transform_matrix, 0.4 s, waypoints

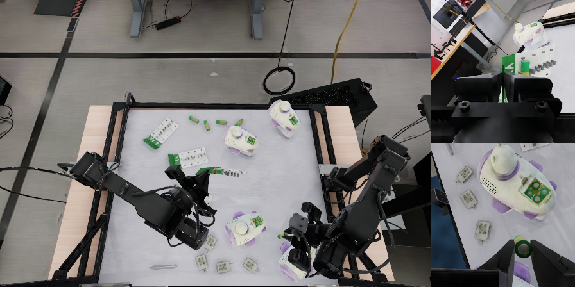R -211 -202 222, 8 52 -85, 90 -41 -16, 13. L -49 40 313, 81 -52 -26, -56 -55 -62, 1. Camera -287 16 1031, 42 0 -91, 1 -100 1
right matrix: 0.431 0.899 0.078 -0.211 0.753 -0.406 0.517 -0.202 0.497 -0.164 -0.852 0.222; gripper: 0.013
left matrix: -0.183 -0.558 0.810 -0.049 -0.651 -0.548 -0.525 0.040 0.737 -0.623 -0.263 0.313; gripper: 0.001

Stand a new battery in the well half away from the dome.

right matrix: -0.027 0.999 -0.025 -0.227 0.924 0.035 0.381 -0.292 0.382 -0.013 -0.924 0.194; gripper: 0.000
left gripper: 0.000
